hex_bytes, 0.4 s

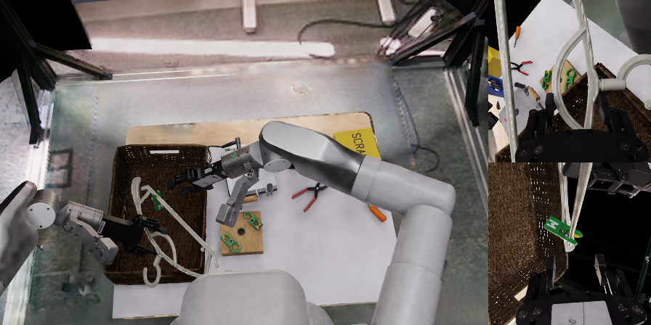R -166 965 370, -84 52 -14, -52 -85 -3, 46. L -224 1002 251, 85 51 -15, -44 51 -74, 49. Camera 1238, -2 91 41, 100 2 0

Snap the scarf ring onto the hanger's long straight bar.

7AA6F373A7907269E455F800800800800800800DF3
